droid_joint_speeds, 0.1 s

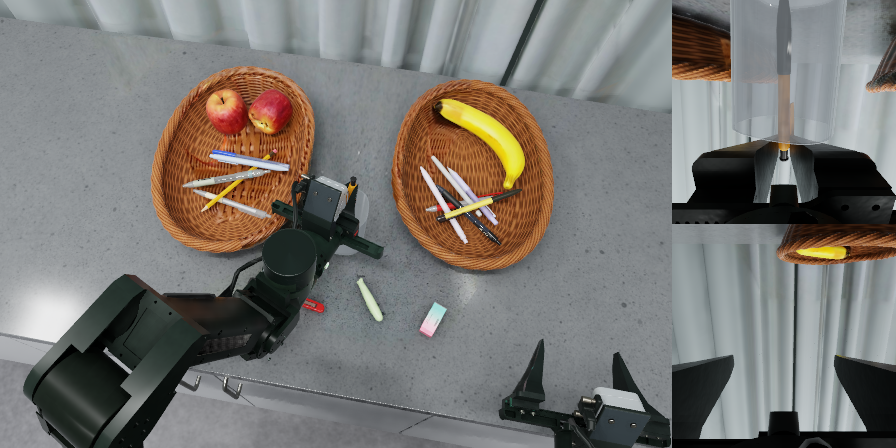R joints 0 3 1 -2 4 1, 245 -257 174, 100 -5 -6, 5 100 0, 84. L joints -28 114 44 62 -8 -3, 457 34 117, 93 -35 -14, 34 94 -6, 10. Camera 93 10 775, 42 5 -90, 14 -99 1

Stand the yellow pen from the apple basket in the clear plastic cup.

[0.00, 0.00, 0.00, 0.00, 0.00, 0.00, 0.00, 0.01, 0.01, -0.02, 0.02, 0.01, 0.00, 1.00]
